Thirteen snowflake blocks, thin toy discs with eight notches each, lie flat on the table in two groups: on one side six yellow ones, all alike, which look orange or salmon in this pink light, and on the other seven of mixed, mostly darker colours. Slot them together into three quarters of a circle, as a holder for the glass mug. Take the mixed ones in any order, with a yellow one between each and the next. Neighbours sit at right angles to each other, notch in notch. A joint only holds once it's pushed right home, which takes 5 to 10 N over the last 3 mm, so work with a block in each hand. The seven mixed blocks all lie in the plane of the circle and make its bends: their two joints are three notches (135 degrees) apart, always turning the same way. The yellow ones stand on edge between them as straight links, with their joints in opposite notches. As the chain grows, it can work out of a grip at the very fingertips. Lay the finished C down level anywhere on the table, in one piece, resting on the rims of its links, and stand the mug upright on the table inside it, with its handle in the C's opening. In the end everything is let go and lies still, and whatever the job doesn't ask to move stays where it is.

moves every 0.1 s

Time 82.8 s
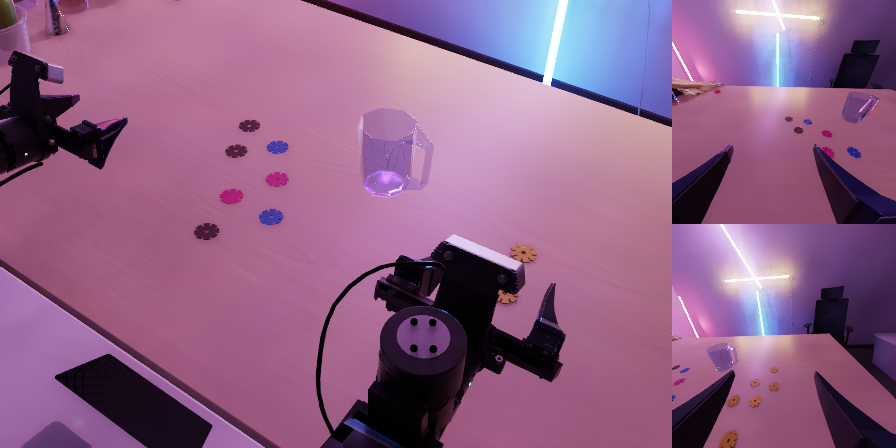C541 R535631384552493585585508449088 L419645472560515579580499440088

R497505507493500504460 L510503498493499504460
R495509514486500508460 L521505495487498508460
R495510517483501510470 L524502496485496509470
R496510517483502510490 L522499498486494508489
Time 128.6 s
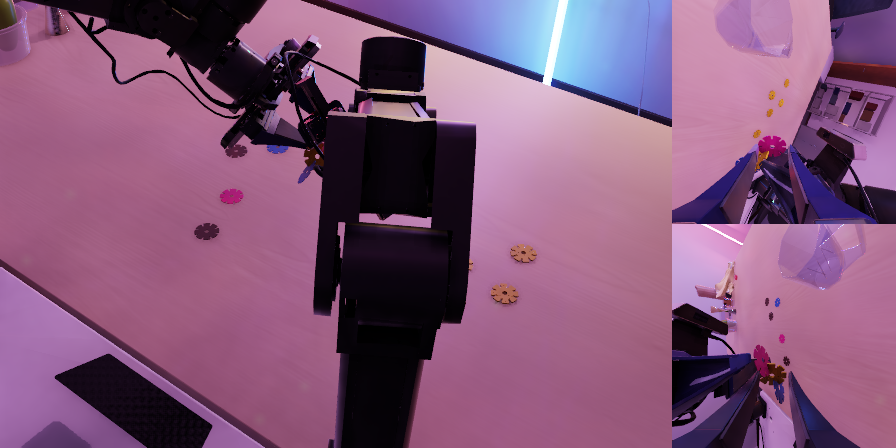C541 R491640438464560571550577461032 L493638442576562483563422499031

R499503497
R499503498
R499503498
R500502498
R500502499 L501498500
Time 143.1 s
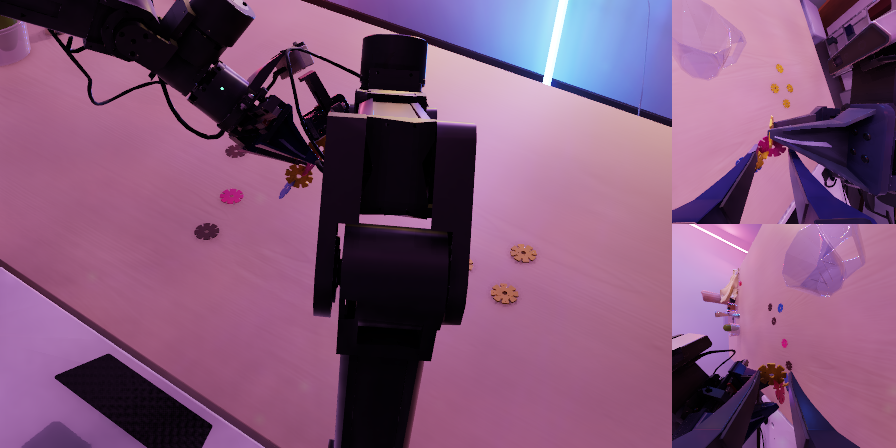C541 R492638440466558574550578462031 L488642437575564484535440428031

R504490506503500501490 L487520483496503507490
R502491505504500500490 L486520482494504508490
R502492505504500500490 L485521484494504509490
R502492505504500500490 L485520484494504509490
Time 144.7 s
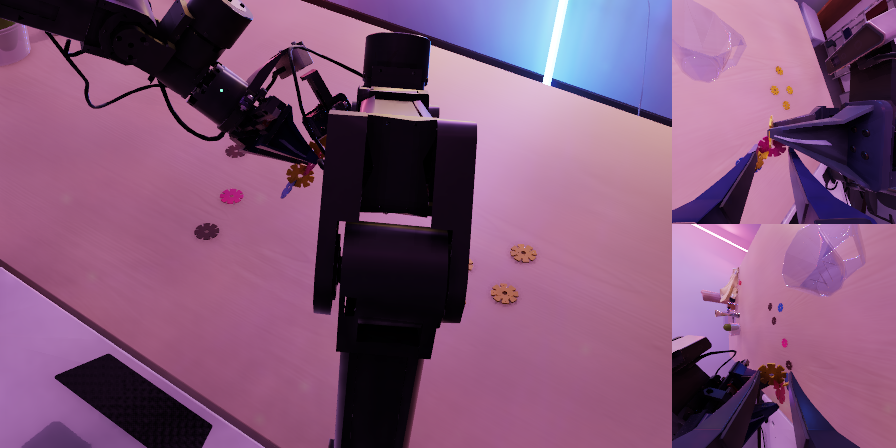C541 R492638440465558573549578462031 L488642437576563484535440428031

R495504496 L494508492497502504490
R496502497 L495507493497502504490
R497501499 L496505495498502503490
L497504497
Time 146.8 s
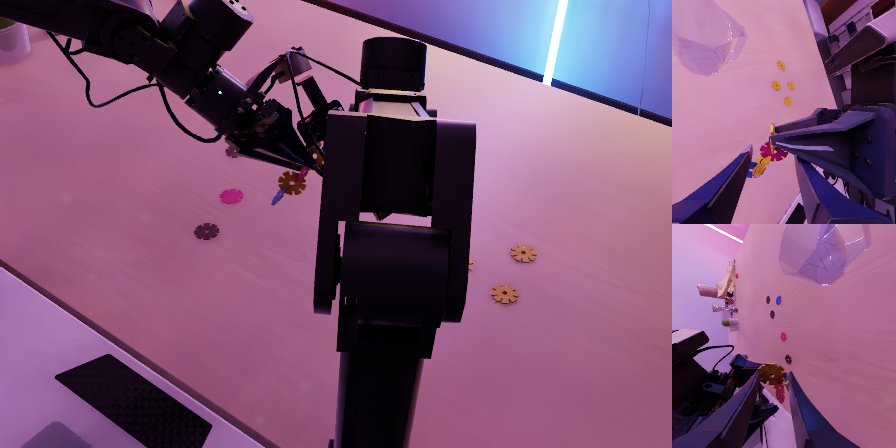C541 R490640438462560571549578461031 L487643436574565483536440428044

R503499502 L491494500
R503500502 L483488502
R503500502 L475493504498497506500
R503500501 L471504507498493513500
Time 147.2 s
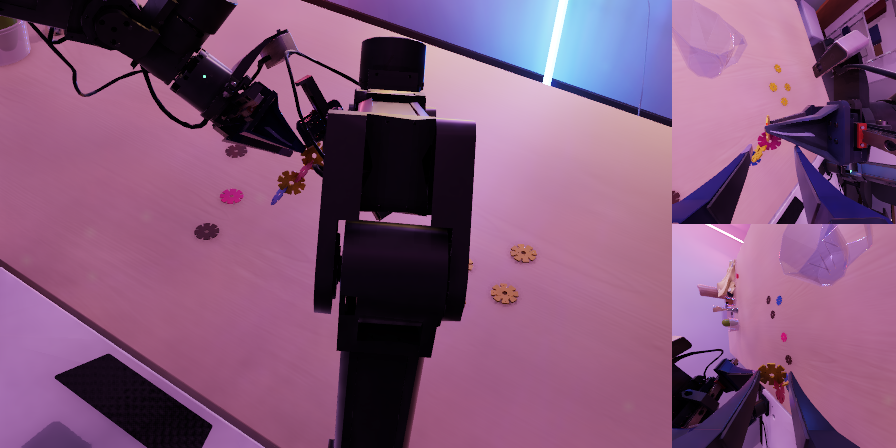C541 R490640439461560571549578461031 L483638437575564484536439429045

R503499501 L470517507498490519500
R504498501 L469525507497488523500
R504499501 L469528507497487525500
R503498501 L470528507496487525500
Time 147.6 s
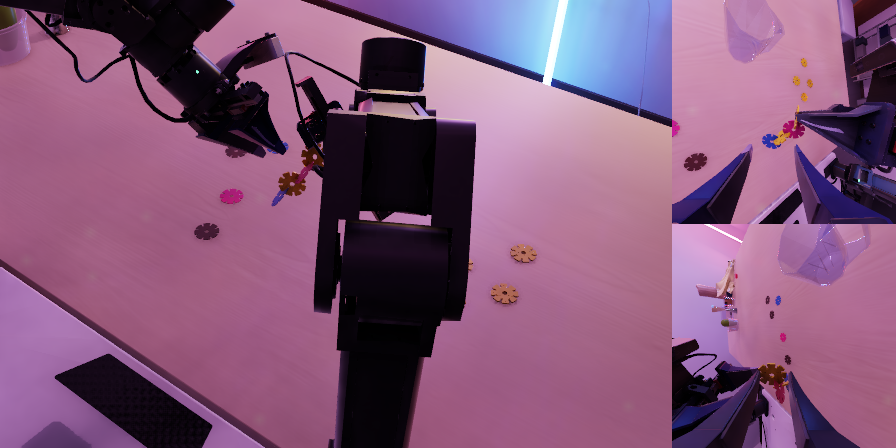C541 R490640438462560571549578460031 L476642441563578492557448437045

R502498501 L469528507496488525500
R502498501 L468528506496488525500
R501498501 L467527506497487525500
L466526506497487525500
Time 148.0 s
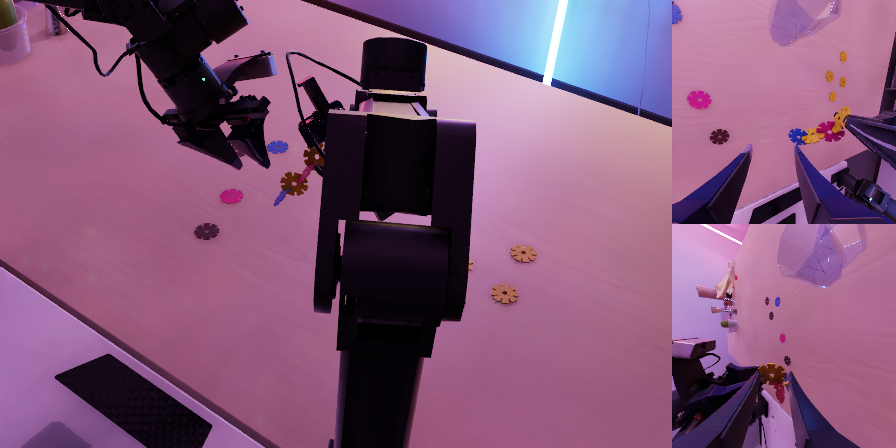C541 R491640439463560571549578460031 L469649443544590497576461448045

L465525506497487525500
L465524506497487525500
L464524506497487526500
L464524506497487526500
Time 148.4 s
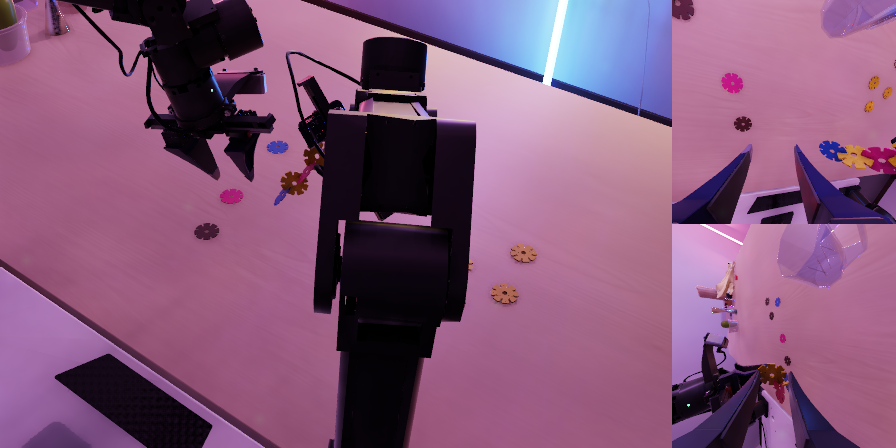C541 R491640439463560571549578460031 L462656446523597500590479461045

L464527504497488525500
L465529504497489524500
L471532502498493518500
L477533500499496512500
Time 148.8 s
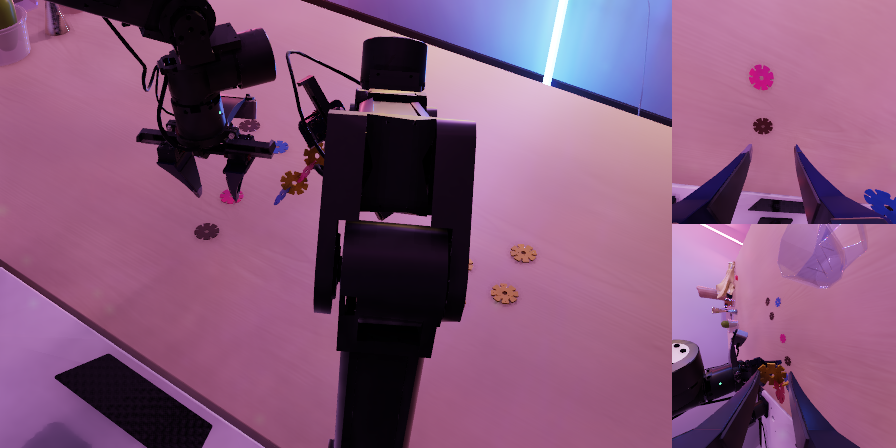C541 R491640439463560571549578460031 L456666449505600499596495472045

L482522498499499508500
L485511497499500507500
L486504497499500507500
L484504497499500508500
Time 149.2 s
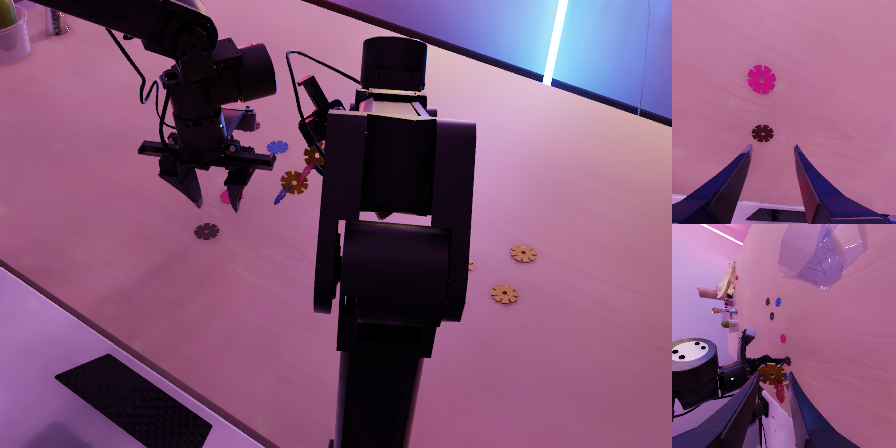C541 R491640439463560571549578460031 L456669449505600499596495473045

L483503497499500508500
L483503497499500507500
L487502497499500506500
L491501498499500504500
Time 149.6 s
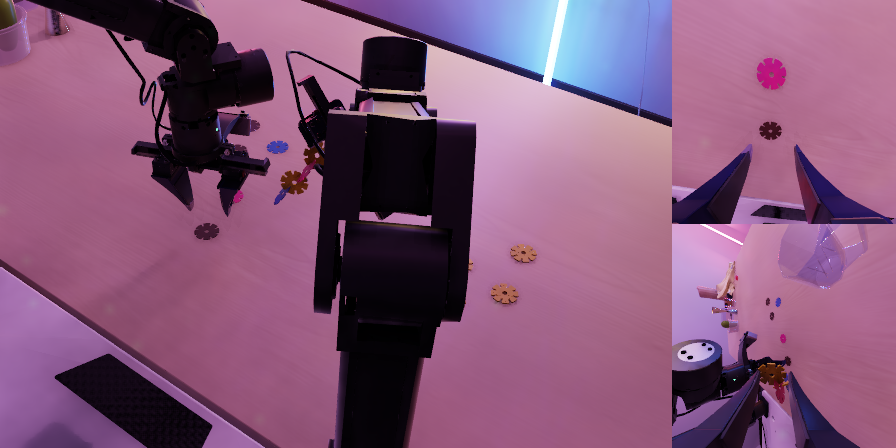C541 R491640439463560571549578460031 L453670448500600498596500473045

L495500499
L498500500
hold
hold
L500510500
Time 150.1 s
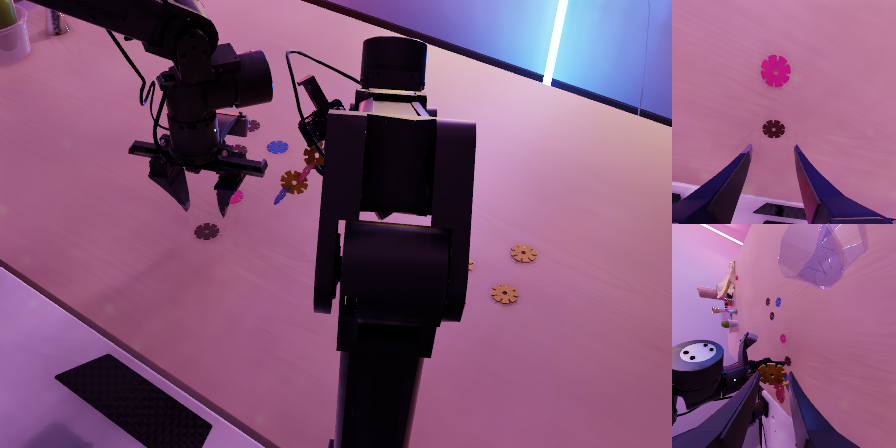C541 R491640439463560571549578460031 L452670448498600498596501473045

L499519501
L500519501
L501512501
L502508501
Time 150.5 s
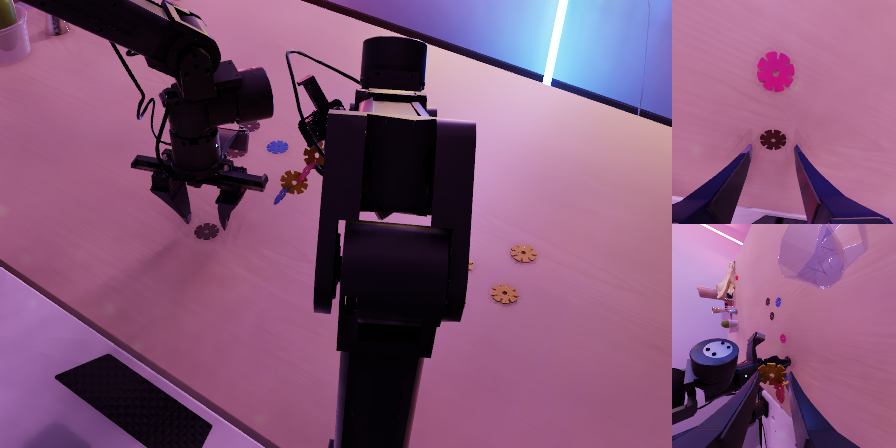C541 R491640439463560571549578460031 L452676448498600498596501473045

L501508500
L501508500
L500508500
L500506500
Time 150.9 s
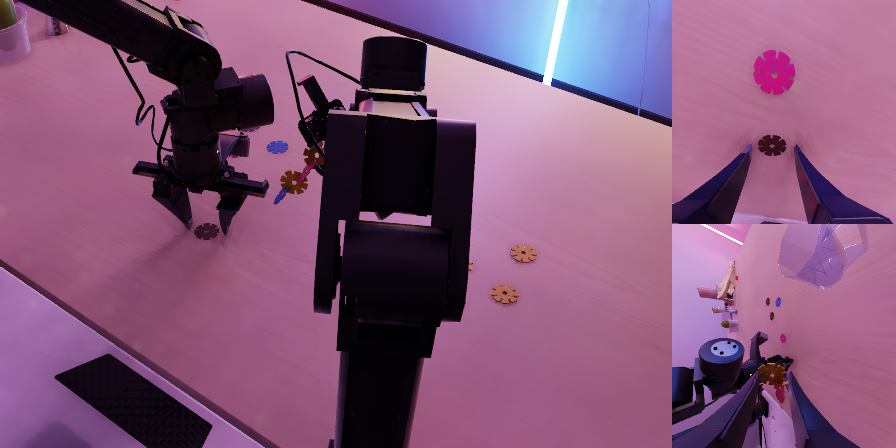C541 R491640439463560571549578460031 L452678448498600498596501473045

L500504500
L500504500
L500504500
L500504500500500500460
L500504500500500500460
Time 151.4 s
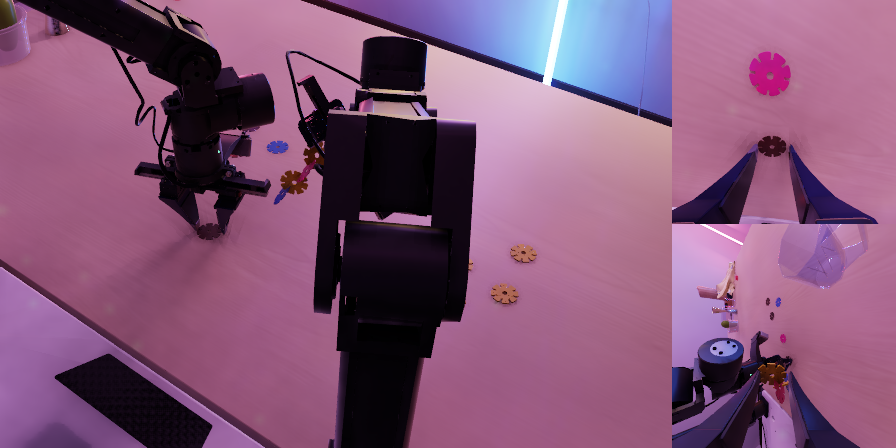C541 R491640439463560571549578460031 L453678448500600498596500473032

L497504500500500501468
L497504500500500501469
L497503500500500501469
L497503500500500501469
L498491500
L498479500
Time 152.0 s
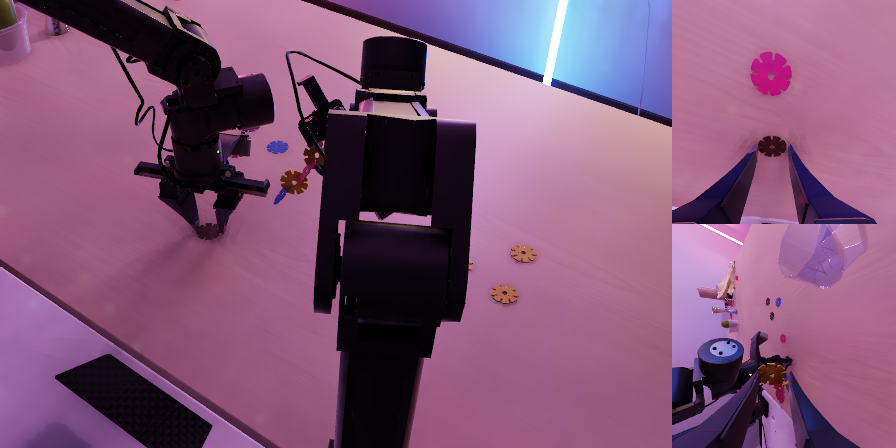C541 R491640439463560571549578460031 L452677448498600498596501473031

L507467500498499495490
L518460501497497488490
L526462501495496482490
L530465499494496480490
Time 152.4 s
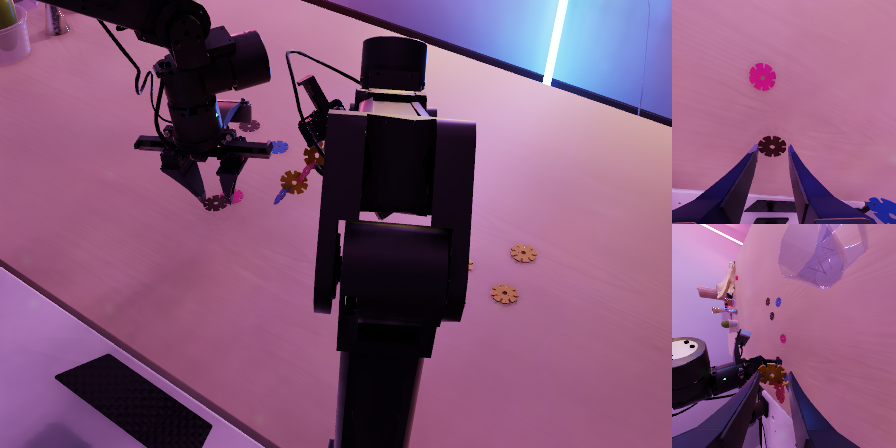C541 R491640439463560571549578460031 L457665449511599495596488476031

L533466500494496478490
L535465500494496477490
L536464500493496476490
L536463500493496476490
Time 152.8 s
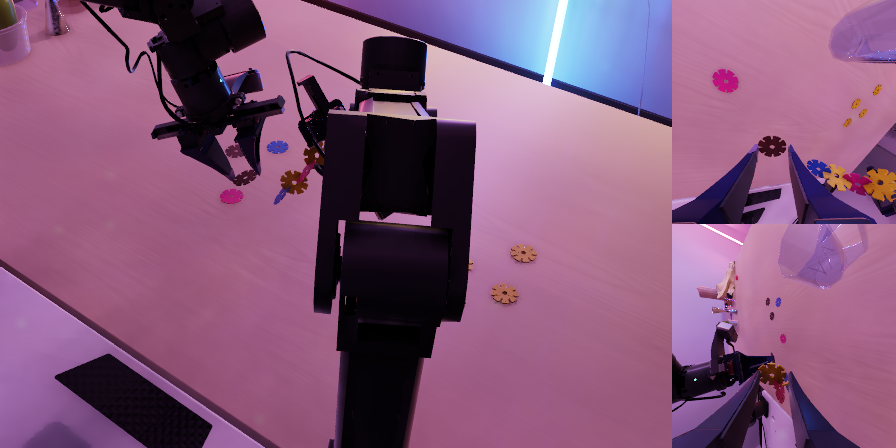C541 R491640439463560571549578460031 L468655449535593489592463484031

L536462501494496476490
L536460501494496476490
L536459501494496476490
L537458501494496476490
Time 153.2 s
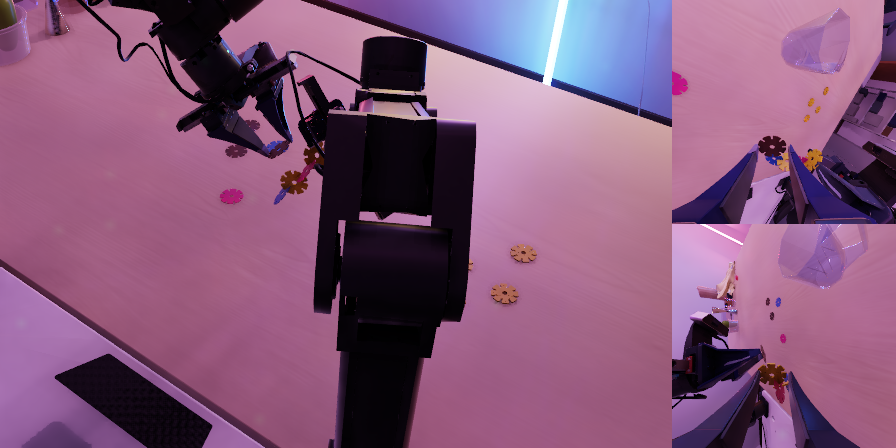C541 R491640439463560571549578460031 L479645450558581486580441493031

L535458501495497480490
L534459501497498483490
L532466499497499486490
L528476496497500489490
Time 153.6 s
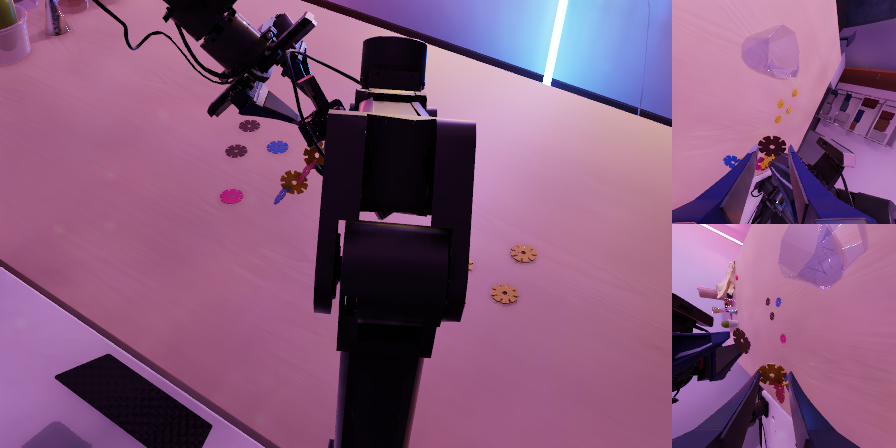C541 R491640439463560571549578460031 L489635451570570486570429499031

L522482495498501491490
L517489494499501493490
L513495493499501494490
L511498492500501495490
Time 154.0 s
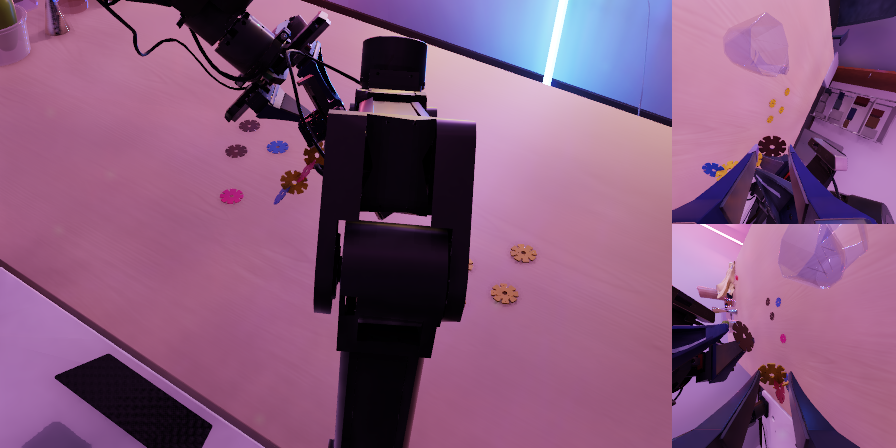C541 R491640439463560571549578460032 L494635449573567485567426500031

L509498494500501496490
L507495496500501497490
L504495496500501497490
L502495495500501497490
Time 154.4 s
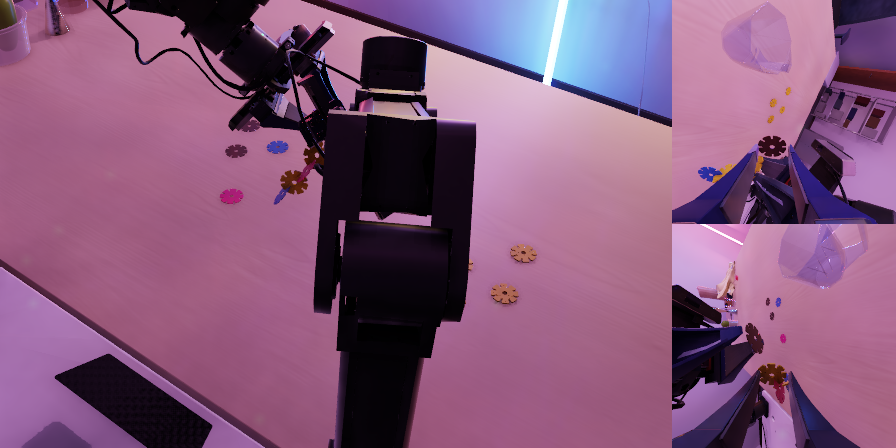C541 R491640439463560571549578460032 L495637448573567485568426500031

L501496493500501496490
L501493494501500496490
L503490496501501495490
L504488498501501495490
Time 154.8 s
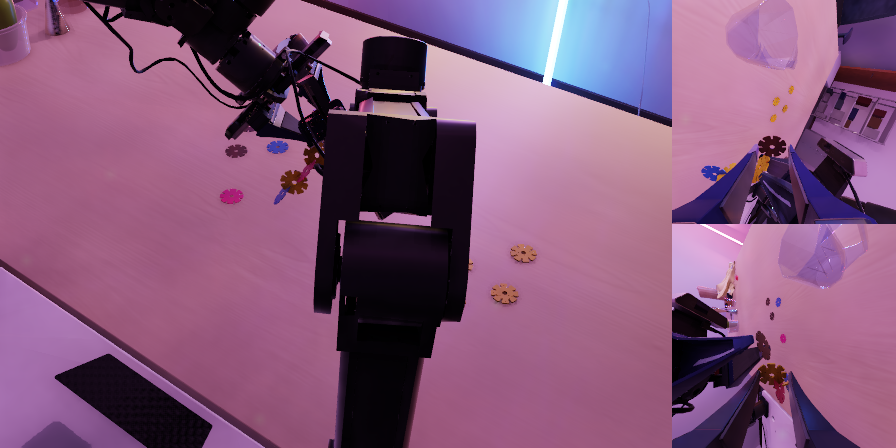C541 R491640439463560571549578460032 L494639446573567485568427500031

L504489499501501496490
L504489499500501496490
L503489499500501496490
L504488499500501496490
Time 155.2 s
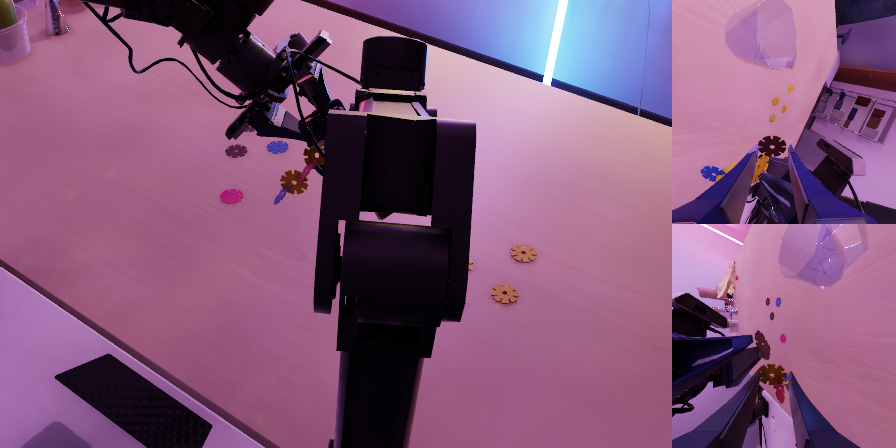C541 R491640439463560571549578460032 L494638446573566485567426500031

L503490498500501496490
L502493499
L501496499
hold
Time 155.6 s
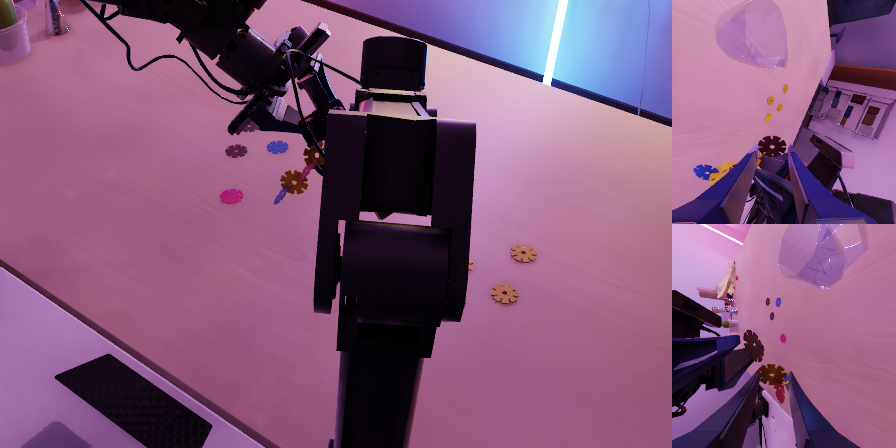C541 R491640439463560571549578460032 L495636446575564485565424500031

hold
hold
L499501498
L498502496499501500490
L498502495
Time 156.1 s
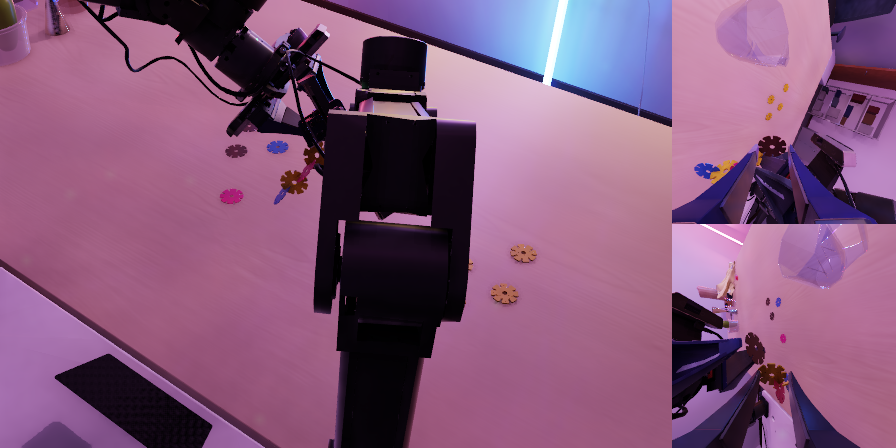C541 R491640439463560571549578460032 L494636445575564484565424500031

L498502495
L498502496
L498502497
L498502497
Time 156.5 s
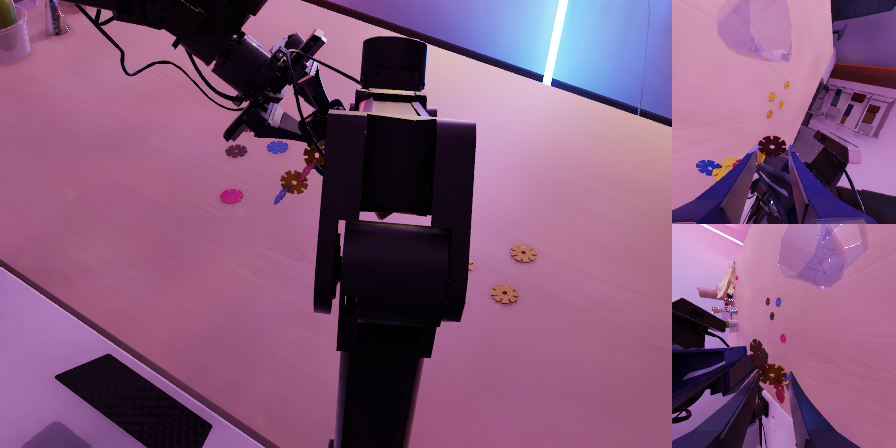C541 R491640439463560571549578460032 L493637444575564483565424500031

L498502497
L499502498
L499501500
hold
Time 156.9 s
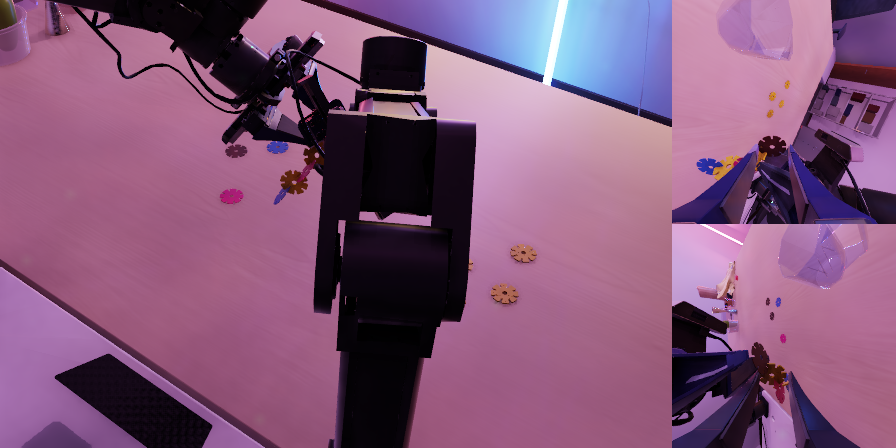C541 R491640439463560571549578460032 L493637443575564483565424500031

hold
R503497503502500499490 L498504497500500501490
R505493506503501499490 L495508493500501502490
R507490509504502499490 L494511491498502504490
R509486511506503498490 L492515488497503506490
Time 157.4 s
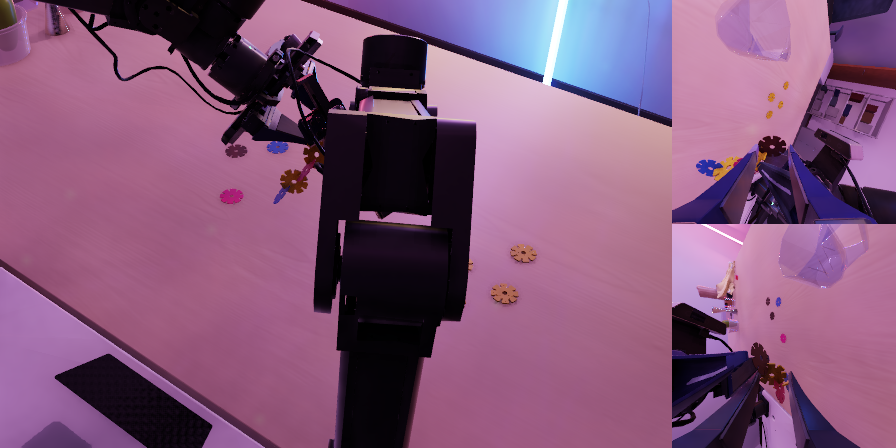C541 R491639439462560571549578460032 L493637443576563485564423499031

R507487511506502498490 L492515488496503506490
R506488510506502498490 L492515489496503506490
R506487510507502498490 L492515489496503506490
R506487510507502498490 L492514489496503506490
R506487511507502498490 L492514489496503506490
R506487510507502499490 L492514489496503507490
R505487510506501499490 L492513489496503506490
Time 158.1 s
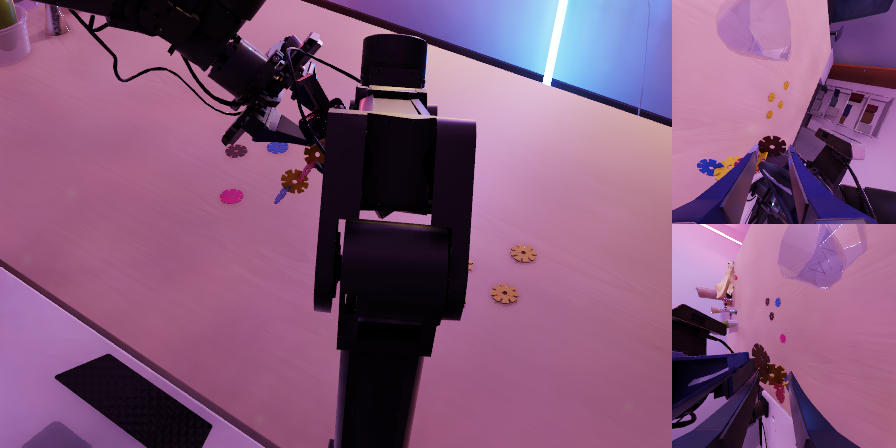C541 R491639439463560571549577460032 L493637443576563485564423499031

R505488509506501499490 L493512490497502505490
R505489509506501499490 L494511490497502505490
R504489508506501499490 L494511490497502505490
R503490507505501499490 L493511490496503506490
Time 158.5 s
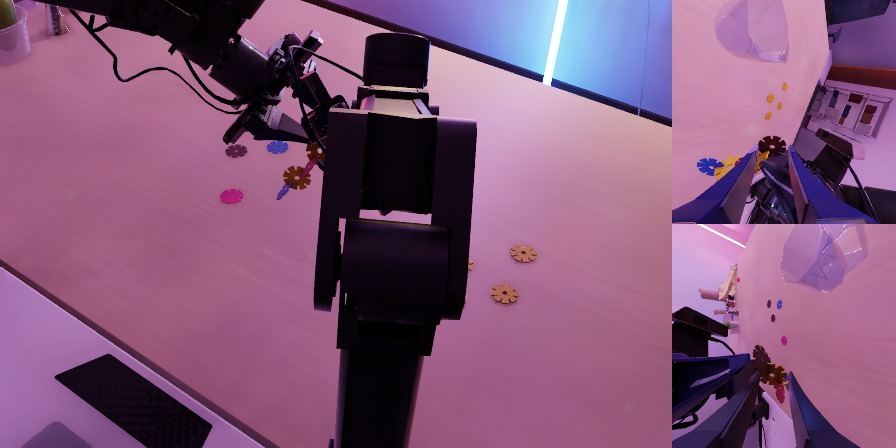C541 R491639440463559572549578461032 L493637444577562486563422499031

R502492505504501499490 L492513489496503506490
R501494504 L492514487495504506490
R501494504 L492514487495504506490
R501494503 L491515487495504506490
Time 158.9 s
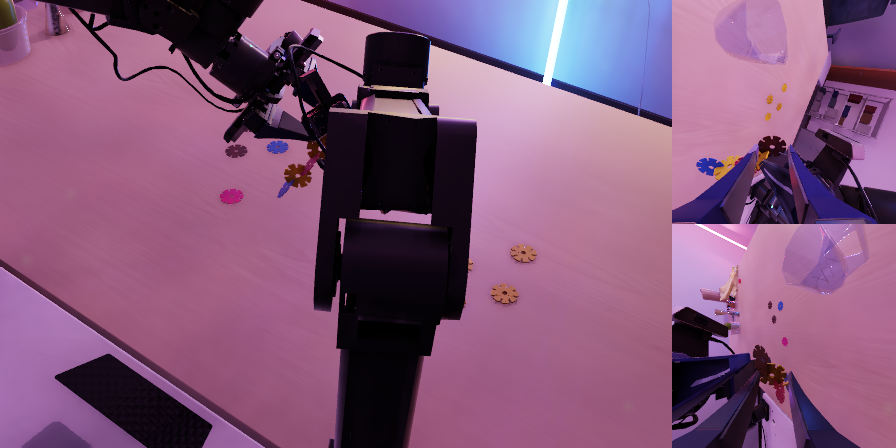C541 R492638440464558573549578462032 L494636444577562487563422499031

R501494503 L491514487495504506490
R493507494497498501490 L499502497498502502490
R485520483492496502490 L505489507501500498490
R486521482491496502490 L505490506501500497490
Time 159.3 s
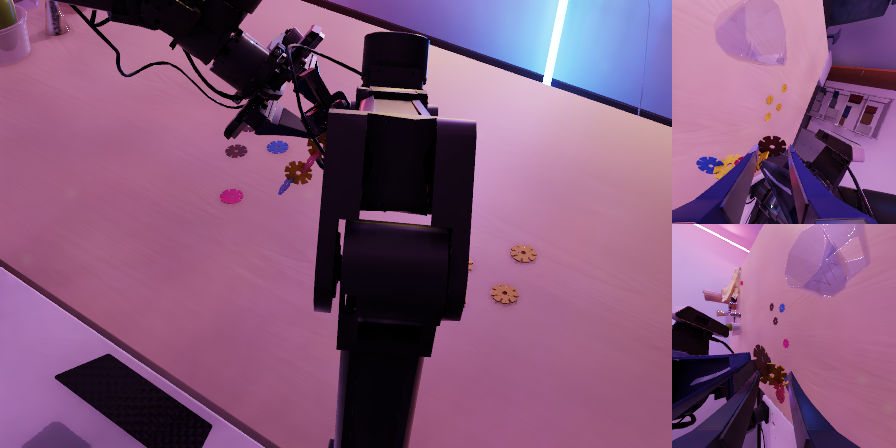C541 R492638441465557574550579463032 L494636445577563486563423499031

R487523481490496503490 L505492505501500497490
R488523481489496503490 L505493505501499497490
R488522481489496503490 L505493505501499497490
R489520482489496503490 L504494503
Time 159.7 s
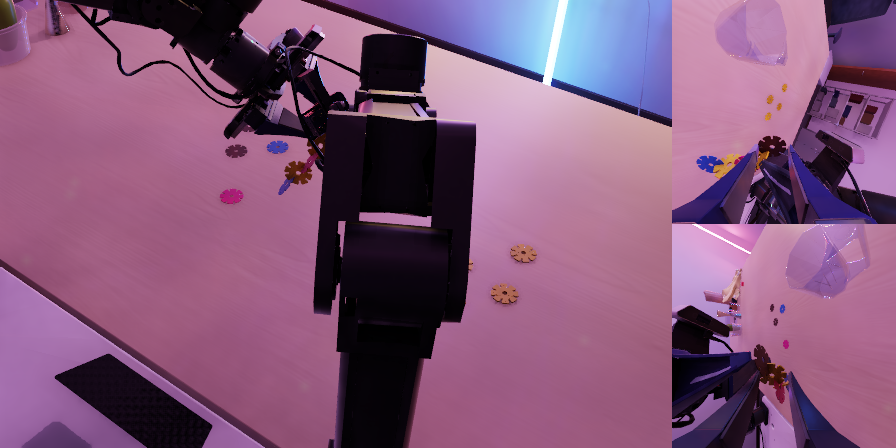C541 R492638441465557575550579464031 L494636445576563486563423499031

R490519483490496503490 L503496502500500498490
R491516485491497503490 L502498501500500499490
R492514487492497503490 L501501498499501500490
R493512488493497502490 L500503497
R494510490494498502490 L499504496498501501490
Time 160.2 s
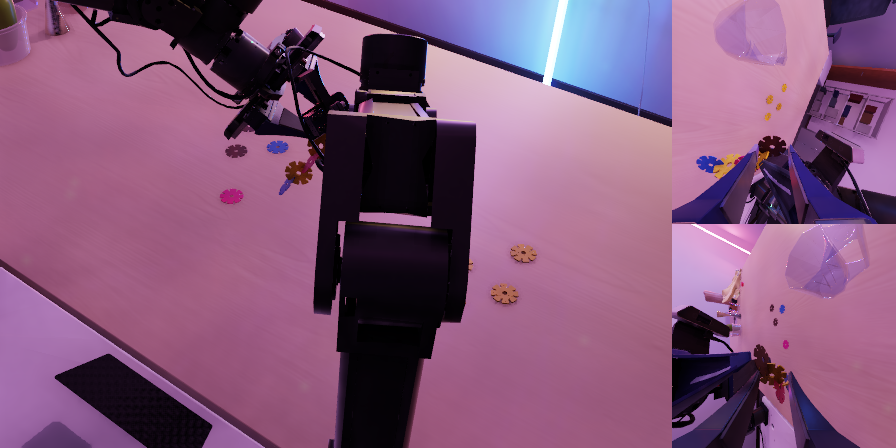C541 R492638441466557575550578463032 L494636445577563486563422499031

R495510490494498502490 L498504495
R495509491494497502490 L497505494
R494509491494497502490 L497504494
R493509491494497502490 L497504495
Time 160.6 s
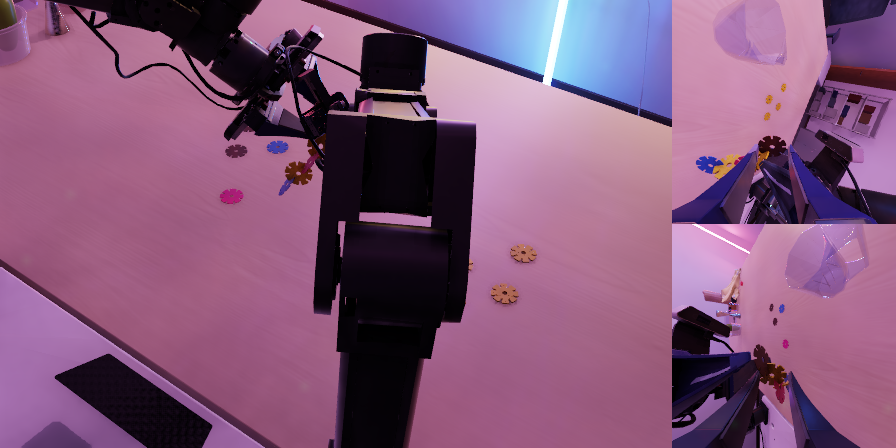C541 R492638441465557574550578463032 L494636445577562486563422499031

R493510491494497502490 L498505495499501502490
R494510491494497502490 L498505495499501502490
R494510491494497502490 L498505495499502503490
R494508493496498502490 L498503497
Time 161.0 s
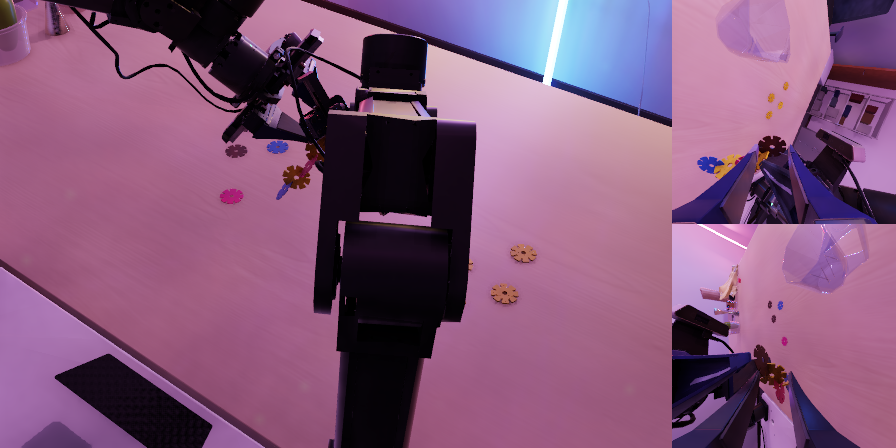C541 R491639440464559573550578462032 L493637444576563485564423500031

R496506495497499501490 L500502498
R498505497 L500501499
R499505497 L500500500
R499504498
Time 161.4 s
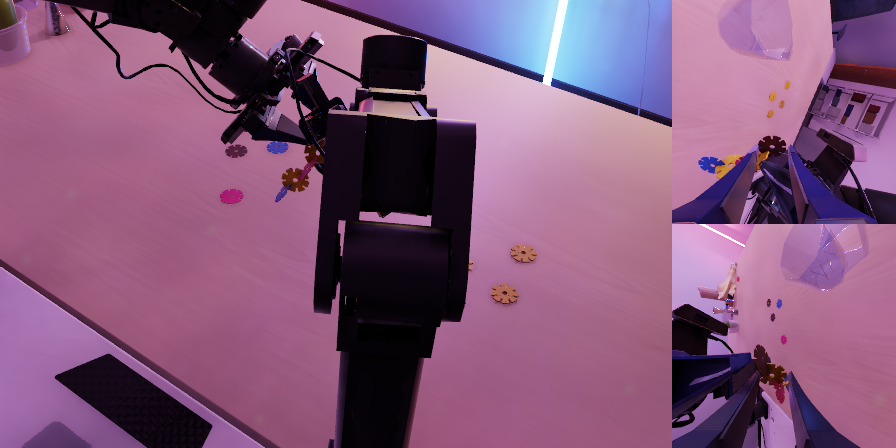C541 R491639439463559572550578461032 L493637443575564484565424499031

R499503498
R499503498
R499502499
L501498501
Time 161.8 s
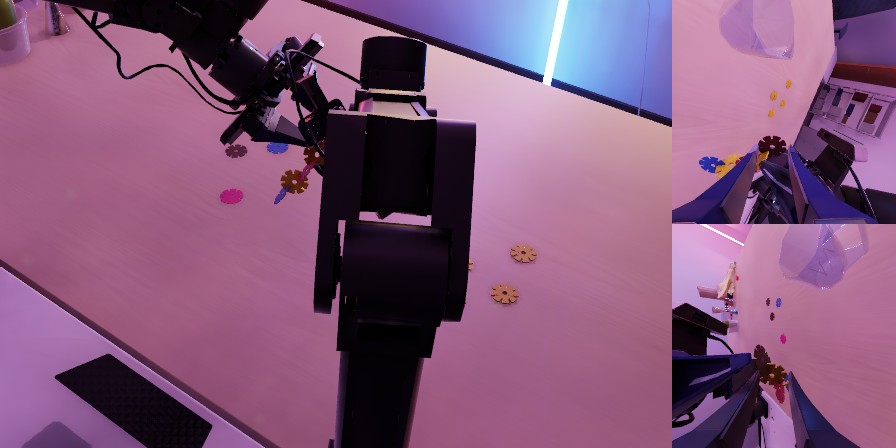C541 R491640439463559571549578461032 L493638443575564483565424499031

L501498502
L501498501
R500501499499500500514 L501498501
R500501499499500500514 L501498502
R500501499499500500513 L502498501
R500502498 L503497503
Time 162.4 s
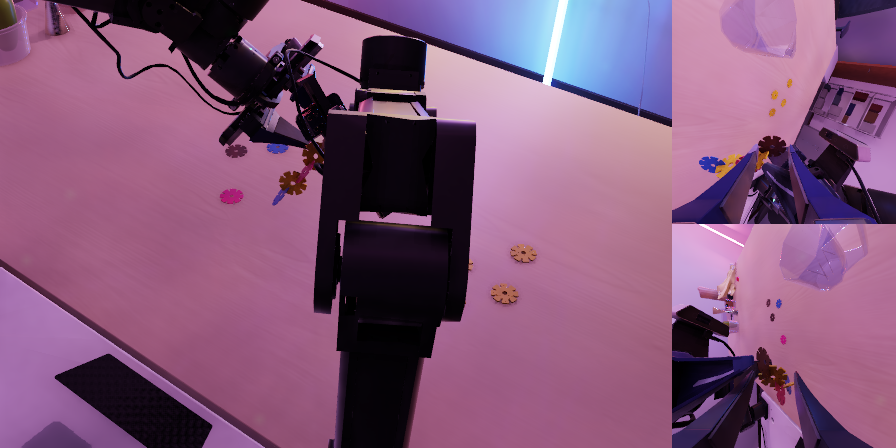C541 R491639439463559572549578461043 L492638443574565482566425499031

R499502498 L502497503
R499502498 L502497502
R499502498 L502497502
R503495491 L502498502
R506489484 L502498502
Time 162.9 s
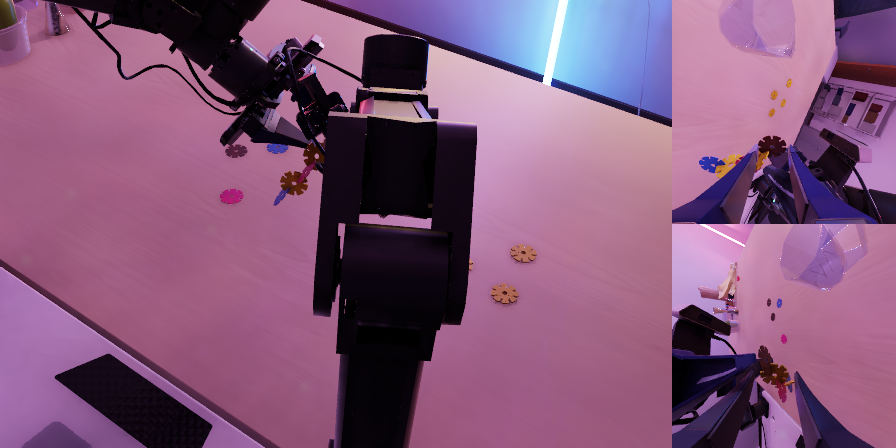C541 R491638438463559572549578462044 L493638442574564483565424499031

R516494482495498497500 L501498503
R522504483490496494500 L500499503
R526518486485494490500 L498501500506503498490
R527528488481493489500 L496503498512508497490
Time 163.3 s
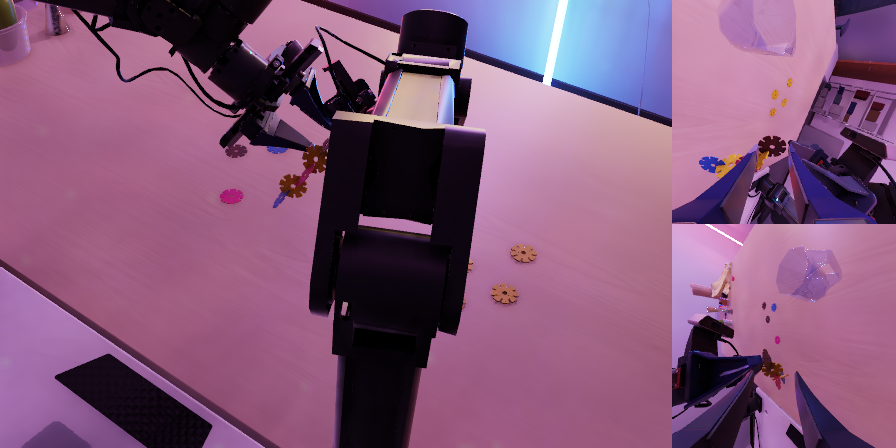C541 R500635436466566567557571459045 L492639442574565482565424495031

R526533488479491488500 L496502497516512495490
R527532488479491487500 L497499497518513494490
R527531487479491487500 L497499496518513494490
R527530486478492488500 L496499496518513494490
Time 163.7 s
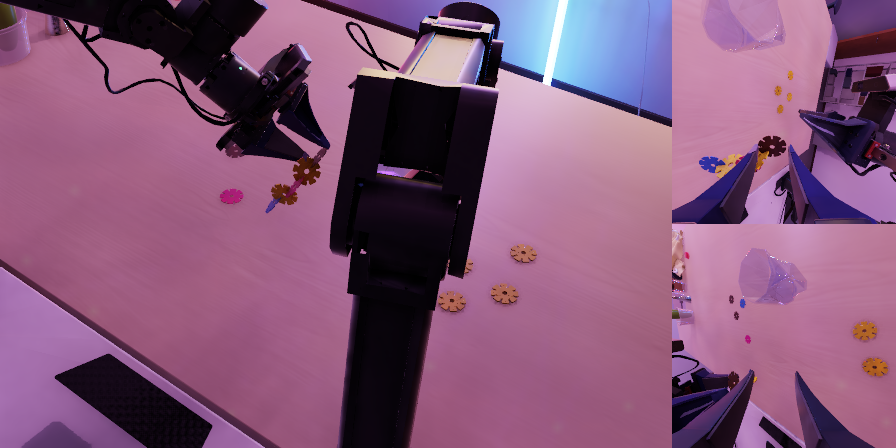C541 R511643436472582549571552452045 L490641439574565482559425470031

R528529486478492488500 L496499497519513494490
R527528485478492488500 L497500497519512494490
R527528484478491488500 L497500497518512494490
R527527484478491488500 L497500498518513495490
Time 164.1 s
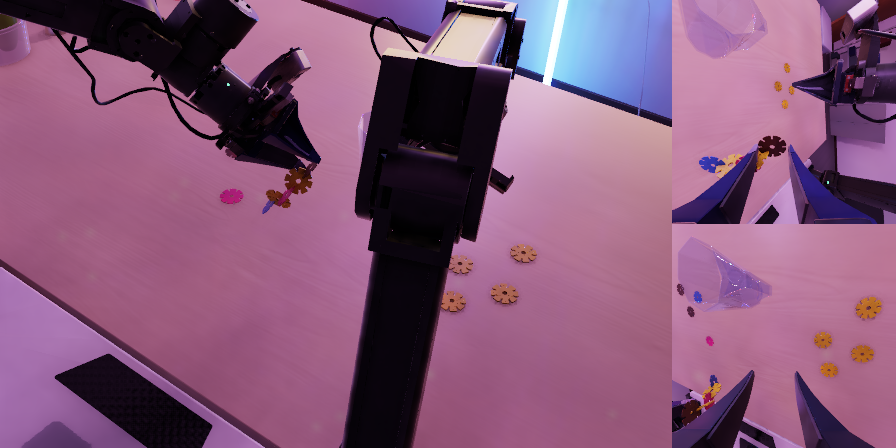C541 R522650437483594529582531451045 L487643436574565482548430447031

R527526484478492488500 L497499498518513495490
R527526483478492488500 L497500497518513494490
R525529483479492490500 L498498499513508495490
R522532483480493491500 L501496502507503496490
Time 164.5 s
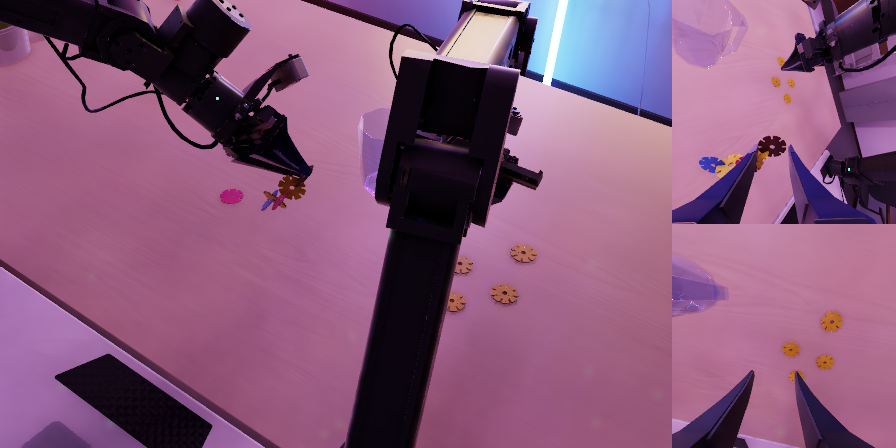C541 R533659436495599510589509454045 L486644435574565482537438430031

R512534483485495495500 L503494504503500497490
R504534484490497498500 L502495503
R500523487494499500500 L502496503
R499513489495500500500 L502496503
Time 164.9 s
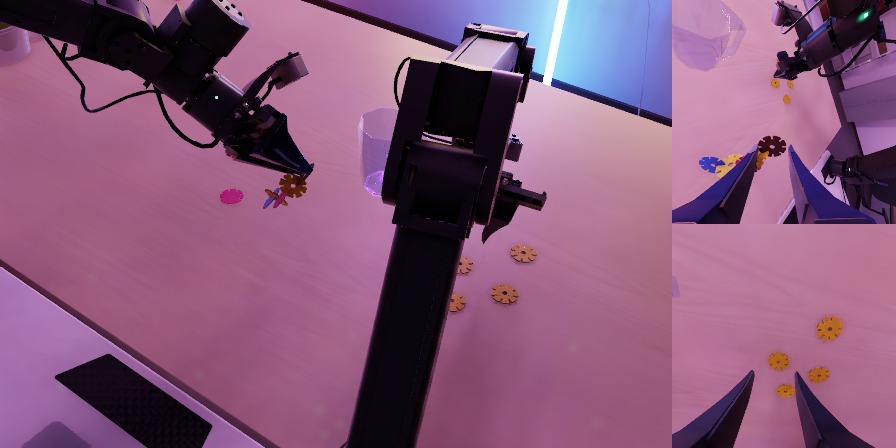C541 R535668435499600504590503457045 L486644435575564482536439429031

R499506489494500500500 L502497503
R498504487494500501500 L501498502
R497504487494500501500 L500498501
R497505486494500501500
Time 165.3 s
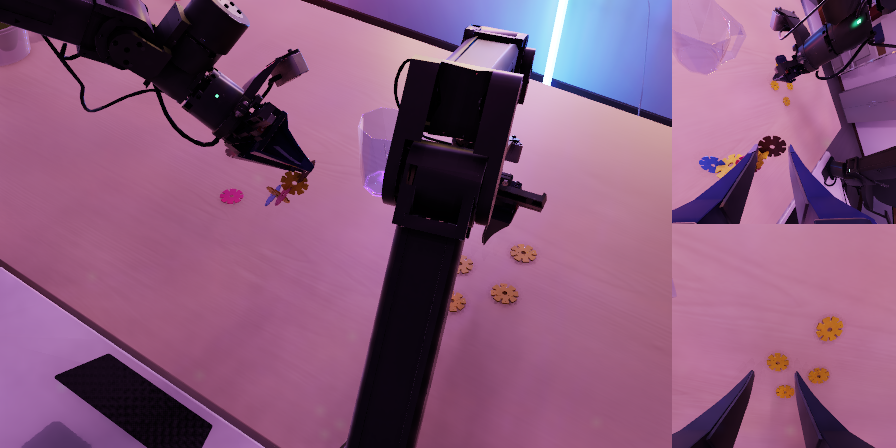C541 R535668434499600503590502457045 L486643435575564483535439429031

R498503489495500501500
R499501494497500500500
R500500497
hold
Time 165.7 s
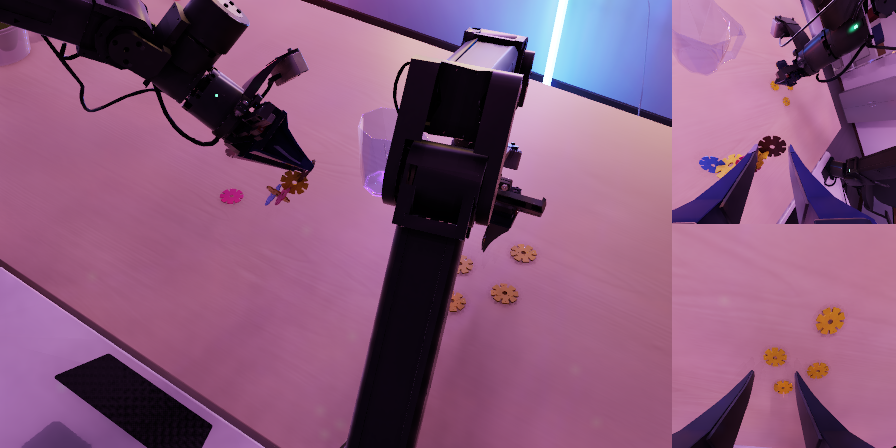C541 R535669432499600500590501457045 L486643435575563483535439429031

hold
hold
R500510499
R501519499
R501519500
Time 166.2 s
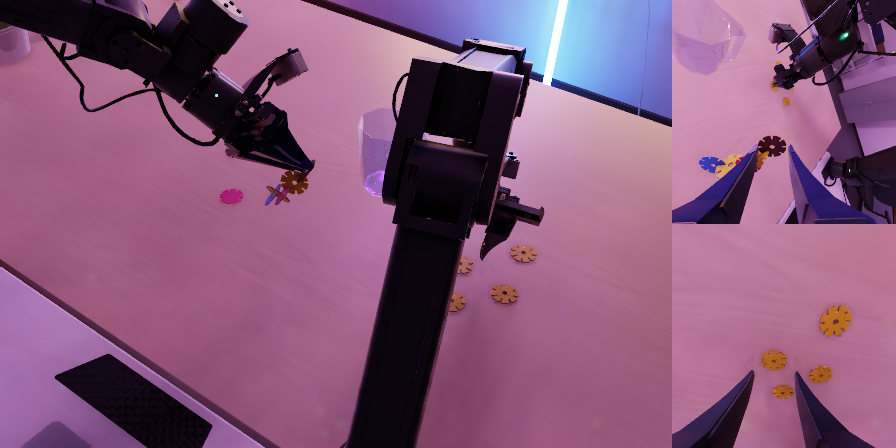C541 R535673432498600499590501456045 L486643435575563483535439429031

R502513502
R501509502
R501509501
R501510500
